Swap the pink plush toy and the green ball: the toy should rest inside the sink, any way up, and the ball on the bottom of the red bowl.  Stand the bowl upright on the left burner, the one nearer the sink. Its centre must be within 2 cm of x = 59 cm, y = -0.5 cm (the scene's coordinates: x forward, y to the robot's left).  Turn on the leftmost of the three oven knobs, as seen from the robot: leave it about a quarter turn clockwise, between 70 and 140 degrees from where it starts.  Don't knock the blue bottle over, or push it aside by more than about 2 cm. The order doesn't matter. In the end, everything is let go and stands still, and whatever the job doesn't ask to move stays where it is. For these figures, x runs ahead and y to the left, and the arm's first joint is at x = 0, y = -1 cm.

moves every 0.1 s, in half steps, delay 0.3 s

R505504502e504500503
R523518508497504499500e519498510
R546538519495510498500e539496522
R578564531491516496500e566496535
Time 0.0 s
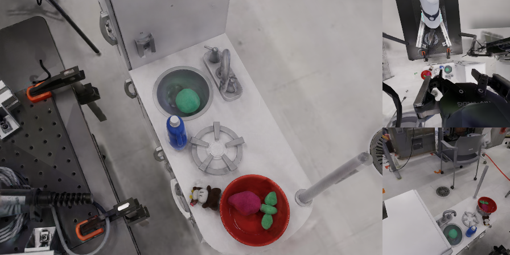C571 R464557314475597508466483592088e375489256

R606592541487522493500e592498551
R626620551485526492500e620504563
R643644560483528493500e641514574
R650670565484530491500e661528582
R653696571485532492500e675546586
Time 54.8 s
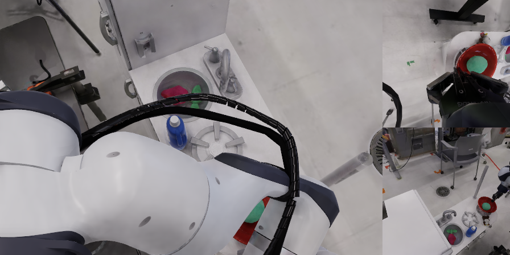C571 R545731261486595527462470588008e461595262

R510510506
R510510506
R510510506
R509510504
R509510504
R507510505
R507510505
R507510505
R507510505
R507510505
R506492506
R504472507
R500456513
R493438517
R487434523
R484432525
R482442521
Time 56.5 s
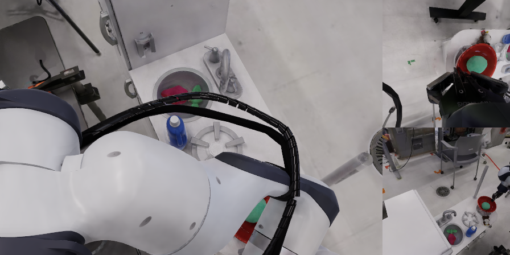C571 R547730262489596526463471588008e461594263

R482456514
R484466508
R486472508
R490472507
R493472508
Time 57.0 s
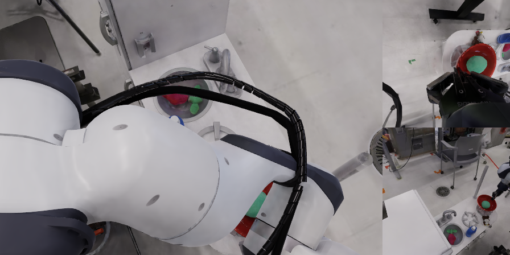C571 R546724264488596525463472589008e463586266

R492474506
R486484503
R480496497
R481506494
R487510493
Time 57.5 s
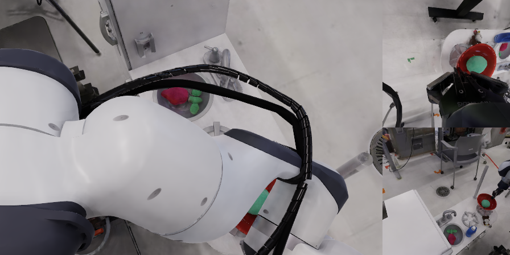C571 R547721265490596527462471588008e463582267

R495508496
R504504498
R506502499
R507502501
R507502501
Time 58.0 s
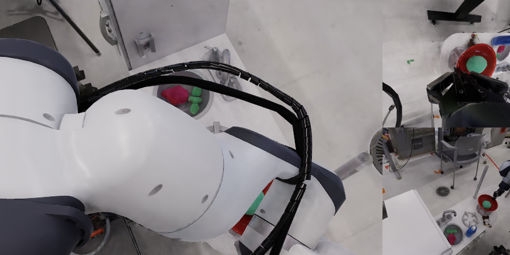C571 R544721265488596527462470588008e464580268

R507502501
R507502501
R506502499
R504502500
R504504498
R502504499
R501506497
R499506498
R499506498
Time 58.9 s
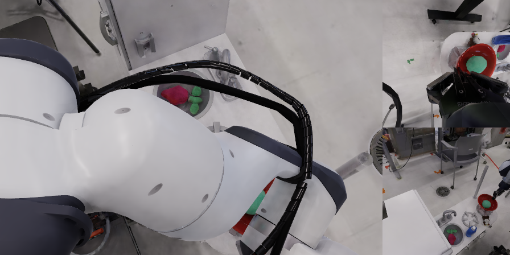C571 R545720265489596527462471588008e464580268

R499504498
hold
hold
hold
hold
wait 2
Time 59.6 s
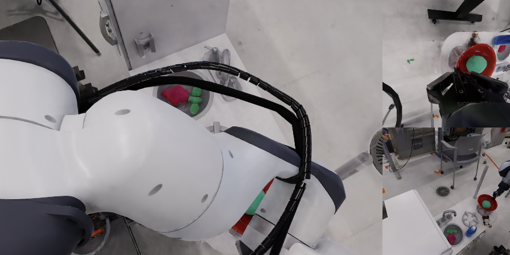C571 R545721265489596527462471588008e464581268

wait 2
R493500524e499494512
R478500582503498501493e497478545
R450500653e491456589
R415500706e481434626
R391496712e472418639
R391486662494500501493e472416619
R419476586494500501493e480424574
